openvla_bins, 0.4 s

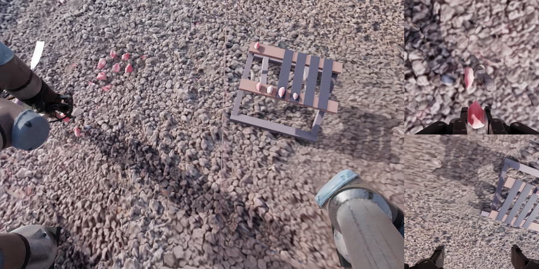R 519 -190 445, -5 -14 99, -100 4 -4, 87. L -448 -61 771, -2 35 94, -92 37 -15, 24. Camera 764, 1 -34 -94

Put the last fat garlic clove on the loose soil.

128 128 128 128 128 128 255 128 128 128 128 128 128 0
